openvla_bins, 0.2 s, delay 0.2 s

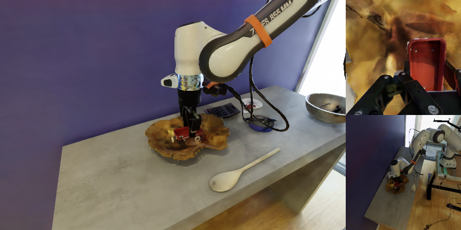R 60 58 610, 5 87 50, 31 46 -83, 51. Camera 442, -4 -84 -54

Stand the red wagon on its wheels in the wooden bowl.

128 128 128 129 128 128 48
